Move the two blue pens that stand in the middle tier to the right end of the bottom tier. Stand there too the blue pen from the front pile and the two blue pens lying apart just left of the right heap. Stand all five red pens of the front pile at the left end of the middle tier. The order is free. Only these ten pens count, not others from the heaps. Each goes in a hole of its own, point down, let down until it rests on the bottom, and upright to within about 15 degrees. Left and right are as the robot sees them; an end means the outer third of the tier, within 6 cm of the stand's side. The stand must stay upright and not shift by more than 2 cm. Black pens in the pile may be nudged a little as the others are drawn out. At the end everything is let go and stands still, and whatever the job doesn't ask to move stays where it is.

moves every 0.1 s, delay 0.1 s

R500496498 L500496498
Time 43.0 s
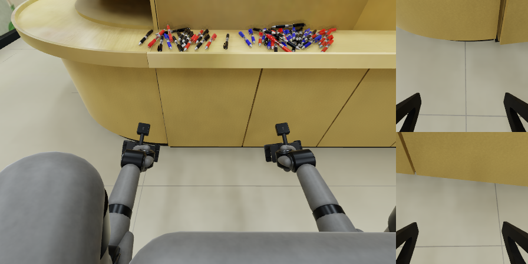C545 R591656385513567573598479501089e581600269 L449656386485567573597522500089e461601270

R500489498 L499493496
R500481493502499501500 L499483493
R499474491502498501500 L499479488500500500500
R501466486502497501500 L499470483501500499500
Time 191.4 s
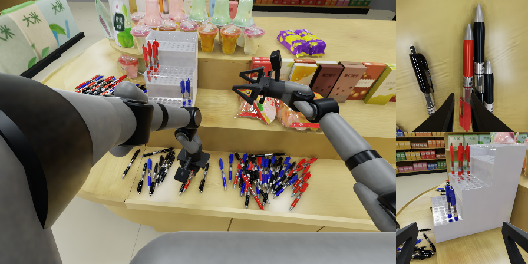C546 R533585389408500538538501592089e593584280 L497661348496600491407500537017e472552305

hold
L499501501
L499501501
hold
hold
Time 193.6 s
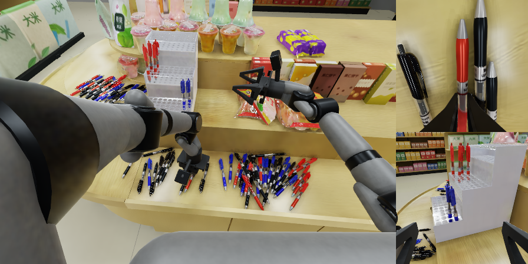C546 R533585389408500538538501592089e593584280 L497665350497600493407500537009e476555305

L501504497
L501504497
L501504497
L501504497
L501504497
L501504497
L500504497
L500504497
L500504497
L501504497
L501504497
L500504497
L500502497
L500499497
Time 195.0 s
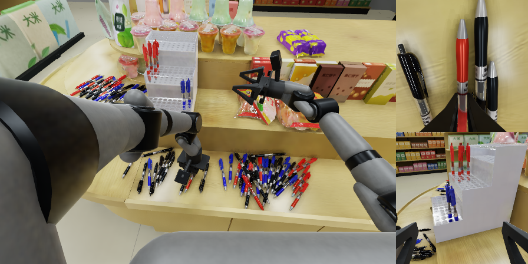C546 R533585389408500538538501592089e593584280 L497665350497600493407500538009e474555305

L500491498
L496484501502499501492
L491471507507497501492
L487461512510496501492
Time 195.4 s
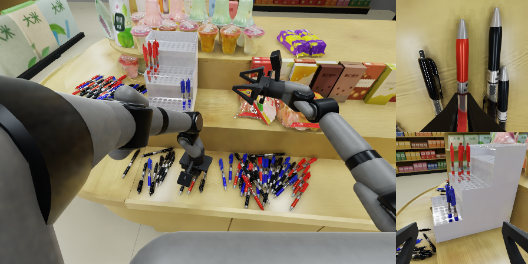C546 R533585389408500538538501592089e593584280 L500660347499600495407501537009e468550304

L482453515514495501492
L481450517517494501492
L480448518518494501492
L479448520519494501492
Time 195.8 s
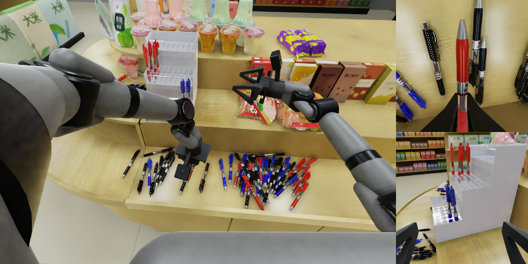C546 R533585389408500538538501592089e593584280 L498644351500599513405496531009e455536302

L479448520519493501492
L480449520518493501492
L480450521518494500492
L480450521518494500492
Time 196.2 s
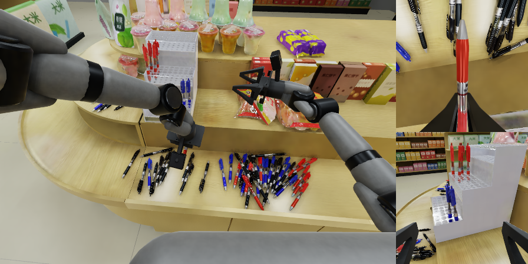C546 R533585389408500538538501592089e593584280 L492625358500593538403491521009e444522294

L479451522519494501492
L480450523519494501492
L480451523519494501492
L480451524519494501492e486488480
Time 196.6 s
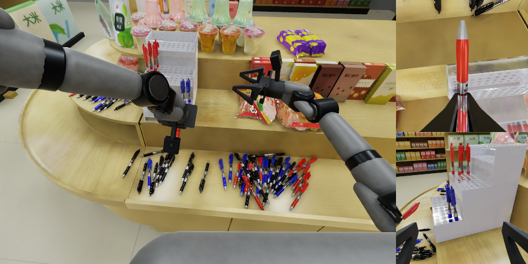C546 R533585389408500538538501592089e593584280 L487606367497580560401489510009e439513286

L480453524519494500492e488492483
L481453525519494500492
L481454526518494500492
L482454527518494500492
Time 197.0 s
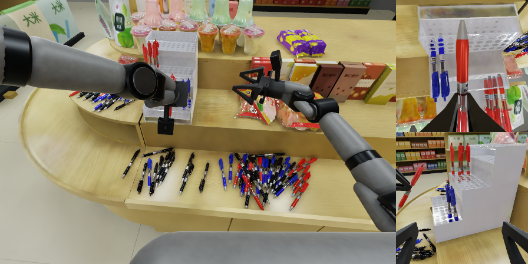C546 R533585389408500538538501592089e593584280 L480588376492562578401489499009e435509280

L481457529518494500492
L482456532519494500492
L479459536519493501492
L481465537519493501492
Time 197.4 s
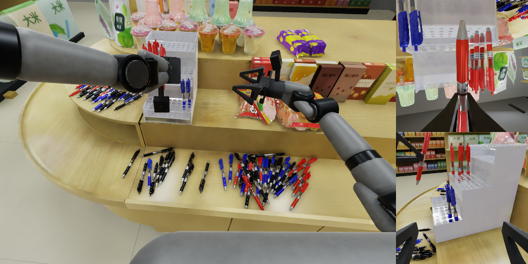C546 R533585389408500538538501592089e593584280 L473571388486540590401492489009e434509280

L487477536516495500492
L491487533514496500492
L493491526511497500492
L495498523509497500492
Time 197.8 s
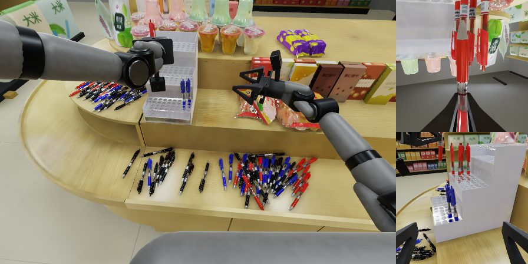C546 R533585389408500538538501592089e593584280 L467562402479519596402497480009e437513285

L496500523509497500492
L497503517506498501492
L500509510503499501492
L500508508
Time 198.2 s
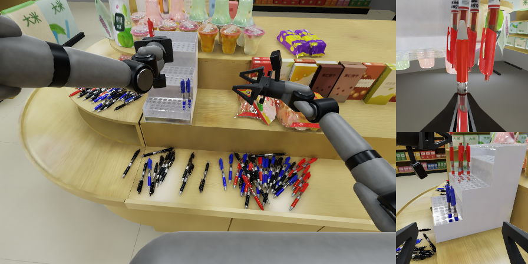C546 R533585389408500538538501592089e593584280 L465563409476510597403499476009e440520291

L500508506502500500492
L500504504
L500502502
L501502502
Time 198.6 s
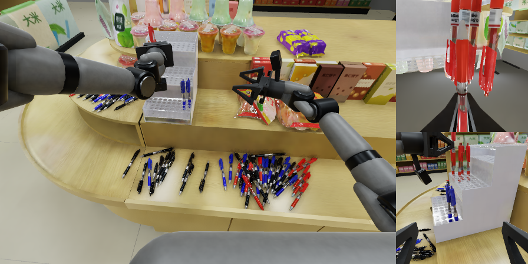C546 R533585389408500538538501592089e593584280 L465567411476509597403500475009e441523293

L502504502
L502505502
L501503502
L500502501
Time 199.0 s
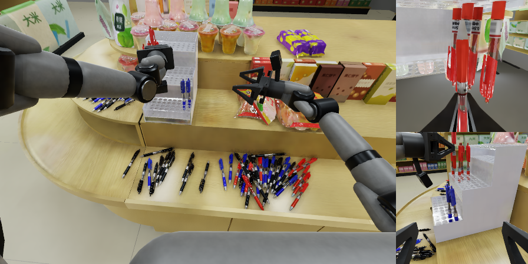C546 R533585389408500538538501592089e593584280 L465569411476509597403500475009e441525293

hold
L501499502
L501497502
L501498501
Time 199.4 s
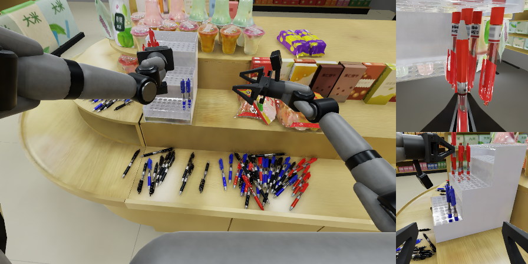C546 R533585389408500538538501592089e593584280 L465570411475509597403501475009e441525294

L502497501
L502497501
L501498501
hold
hold
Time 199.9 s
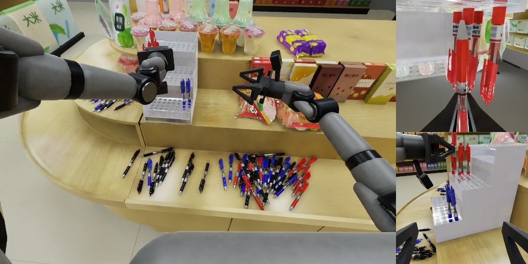C546 R533585389408500538538501592089e593584280 L465570411476508597403500476009e441526294

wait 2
L500503500501500500492
L500505500
L500507500
L499511499
L499511499
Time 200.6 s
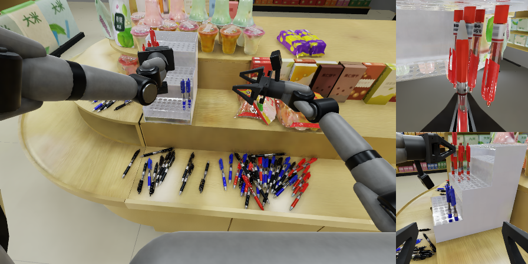C546 R533585389408500538538501592089e593584280 L465571411476507597403500476009e442526294

L500507499
L500506499
L500504500
L499505500
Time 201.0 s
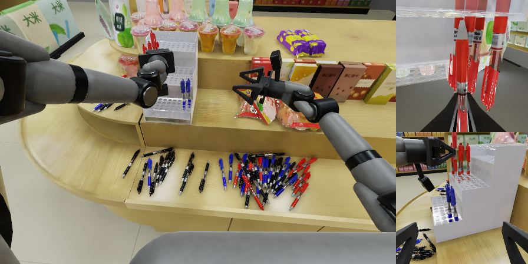C546 R533585389408500538538501592089e593584280 L465572411476507597403500476009e442527294

L499504499
L499502499
L499502499
L500502499
L499502499
L499502499
L499502500
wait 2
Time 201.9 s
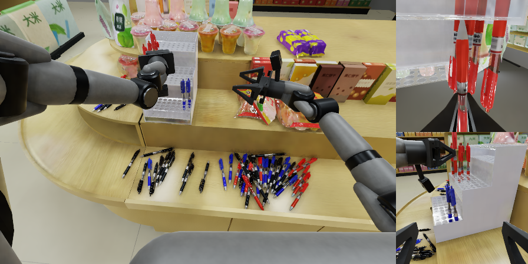C546 R533585389408500538538501592089e593584280 L465573411476507597403501476009e442528295

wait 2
L500502500
L501503499500500501492
L502508499
L503512499499500501492
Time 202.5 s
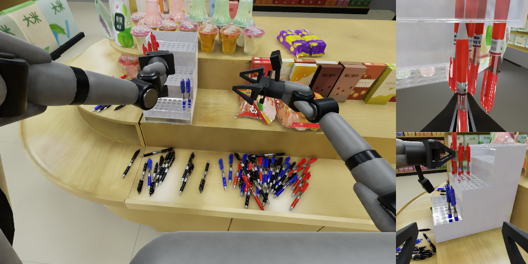C546 R533585389408500538538501592089e593584280 L466573411476506597403500476009e442528295

L502515499
L501515500
L499513500
L500511500
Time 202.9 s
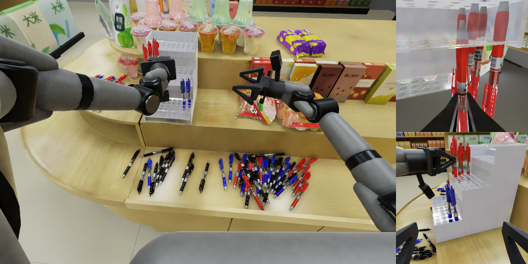C546 R533585389408500538538501592089e593584280 L466578411477507597403499477009e443531296

L500509500
L500509500
L500509500
L501508501
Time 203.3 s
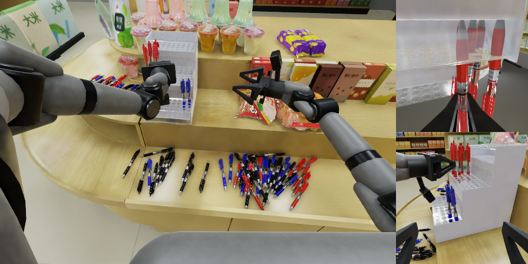C546 R533585389408500538538501592089e593584280 L466581411476507597403499476009e443533296

L501507501
L501505500
L500503500
L500503500
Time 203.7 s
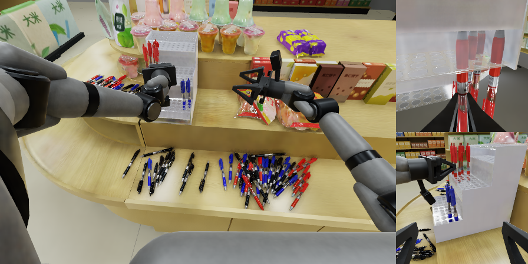C546 R533585389408500538538501592089e593584280 L466583411476507597403499476009e444534297

L500503500
L500503500
L500502500
L500503500
L500503500
L500502500
hold
L500502500
L500502500
hold
L499502499501500498492
L498502498503500496492
L497504497504500495492
L496505496504500496492
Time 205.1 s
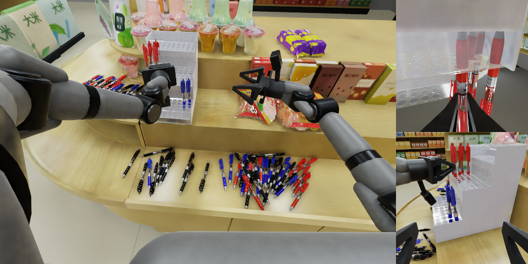C546 R533585389408500538538501592089e593584280 L466583411476505597403503476009e444535297

L497505497
L498503499
L499502499500501500514
L499502499500501500509
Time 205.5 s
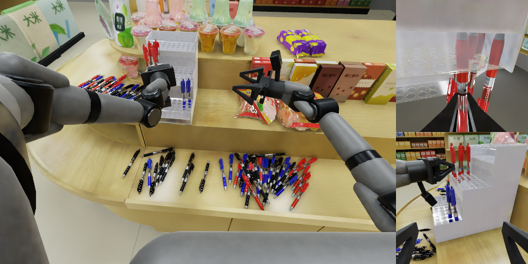C546 R533585389408500538538501592089e593584280 L465583410476502597403507476010e443537297

L500502500500500500507
L500497501
L499496501
L499497501
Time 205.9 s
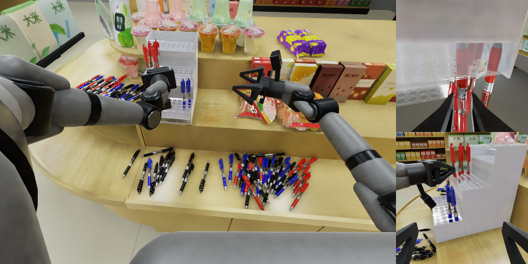C546 R533585389408500538538501592089e593584280 L465585410476503597403507476018e443538296

L501498498
L501498496
L502500489499500500500
L503501484498500499500
L502502479495500499500
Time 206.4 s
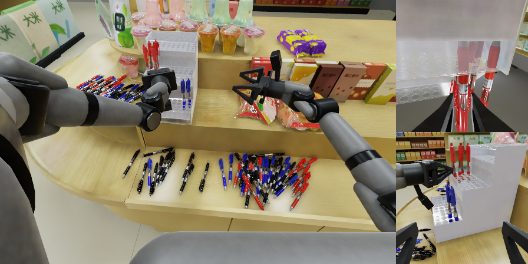C546 R533585389408500538538501592089e593584280 L467585406478505597403507477018e441535295

L500503475491500498500
L498508472486499497500
L495511472484499497500
L494514472482500497507
